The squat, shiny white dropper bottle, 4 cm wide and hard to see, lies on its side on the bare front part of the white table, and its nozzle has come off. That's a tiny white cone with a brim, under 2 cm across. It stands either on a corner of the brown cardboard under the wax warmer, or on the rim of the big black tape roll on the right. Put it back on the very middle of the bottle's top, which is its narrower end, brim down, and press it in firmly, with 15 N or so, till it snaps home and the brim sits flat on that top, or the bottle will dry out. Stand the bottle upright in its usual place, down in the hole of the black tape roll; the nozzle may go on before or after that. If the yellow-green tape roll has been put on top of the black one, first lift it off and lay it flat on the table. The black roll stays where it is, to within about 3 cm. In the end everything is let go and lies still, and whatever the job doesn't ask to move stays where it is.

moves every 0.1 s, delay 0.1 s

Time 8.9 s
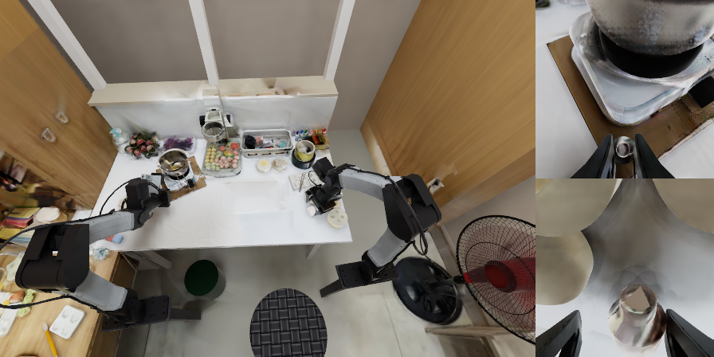C557 R550713351473596496549510413061 L397706368501564577600499499017

R501507493
R501506492497500499500
R502506492497500499495
R502506491497500499495
R501505493498500499492
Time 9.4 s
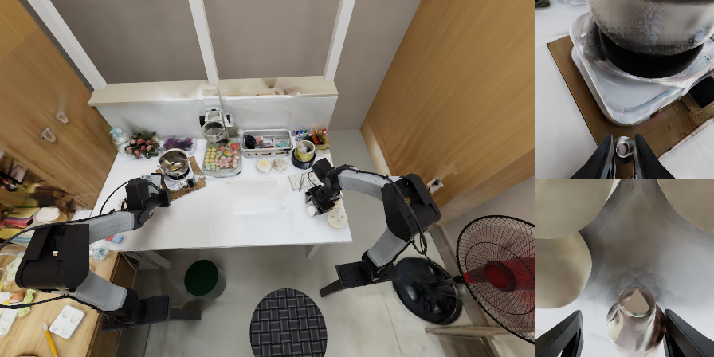C557 R550714351473596496549510413058 L397706368501564577600499499017

R500503495498500500492
R500501498499500500492
R500500499499500500492
R501500499500500500492
R501500499500500500492
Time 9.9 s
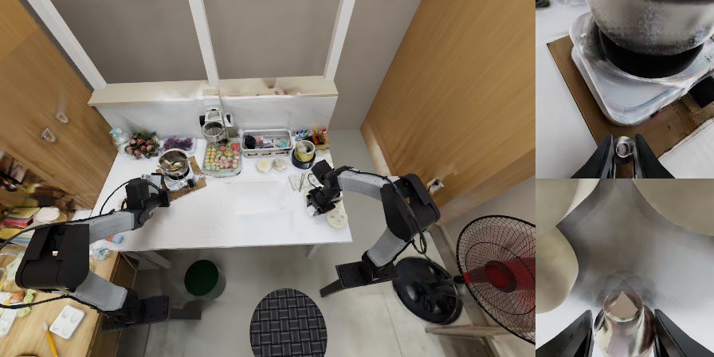C557 R550715350474596494549508413044 L397706368501564577600499499017

R501500500500500500492
R500500500500500500492
R500500500500500500495
R501500500500500500495
R504489497498500499506
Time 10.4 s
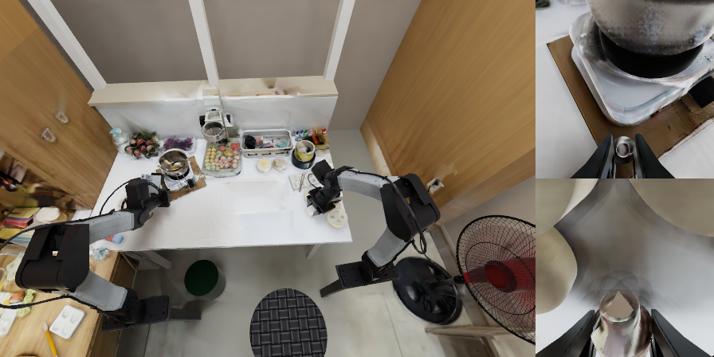C557 R550715350474596494549508413039 L397706368501564577600499499017

R508478493497499498500
R510468495
R508459501500499500500
R505461507503500502500
R504467508504500502500
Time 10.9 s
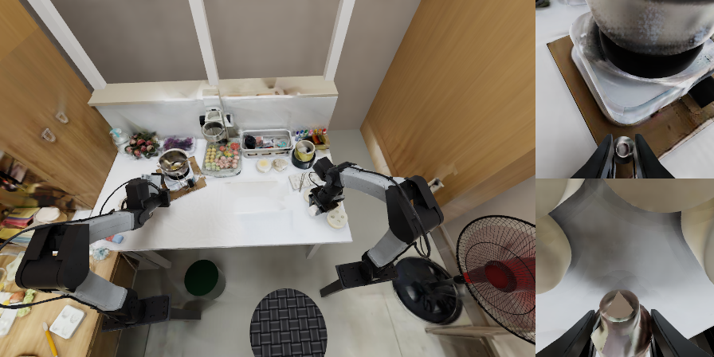C557 R552709348475597491549504413039 L397706368501564577600499499017

R503479504503499501500
R502485504
R501487504503499501500
R500487505503499502500
R500487506503499502500
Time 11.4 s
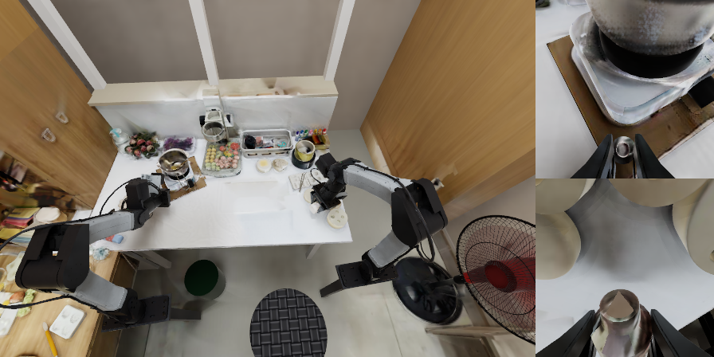C557 R553705348475597491549504413039 L397706368501564577600499499017

R500487506504499502500
R500489506504499502500
R500493503
R500497502
hold
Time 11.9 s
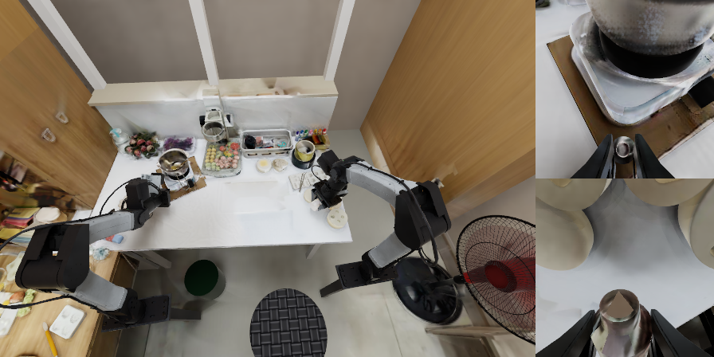C557 R553702350474596494549508413039 L397706368501564577600499499016

hold
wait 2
R493500504506495503500
R486498508512489505500
R475497509520481509500
R467498506526474511500
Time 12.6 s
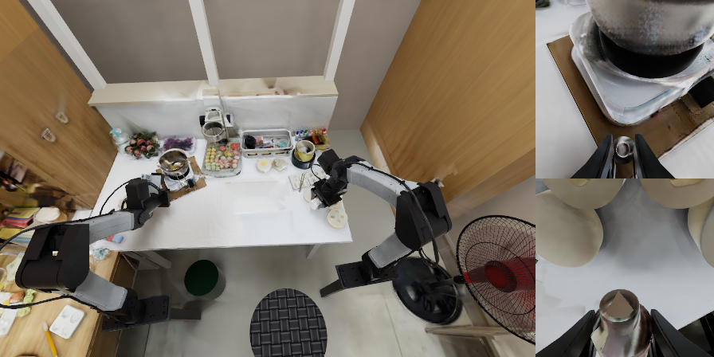C557 R552701352472596498553514417039 L397706368501564577600499499016

R460499502530468513500
R456498503533465515500
R455497504534464516500
R453495505535464516500
R452493504536463517500
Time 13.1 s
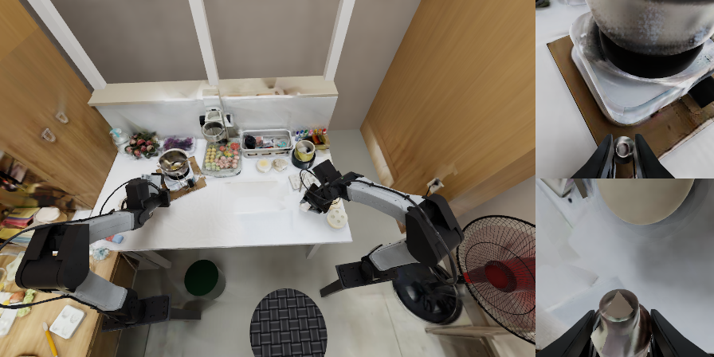C557 R540702350456589514575545451039 L397706368501564577600499499016

R451491503537463518500
R452490502537462518500
R451488501538462519500
R451489500538462519500
R452493496537462518500
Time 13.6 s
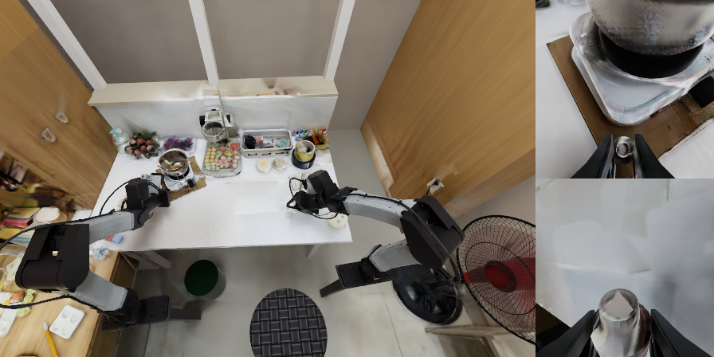C557 R526703349434573520575566506039 L397706368501564577600499499016

R454495493536461518500
R455493491536461518500
R456492490536461519500
R457493487536460519500
R458494486535460519500
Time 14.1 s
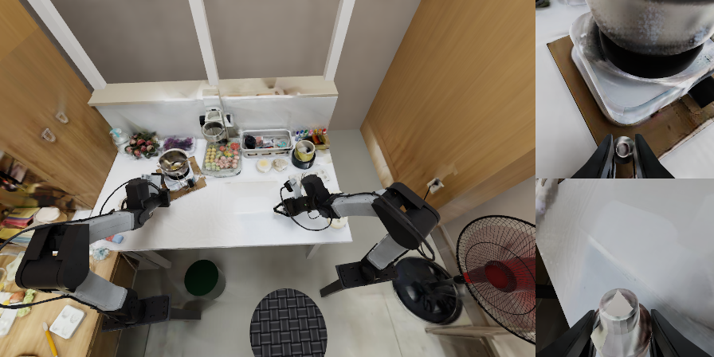C557 R513706347418556510550564558039 L397706368501564577600499499016

R458492487535460520500
R457488488536460521500
R459488487536460522500
R461491485535460521500
R464496484532461519500
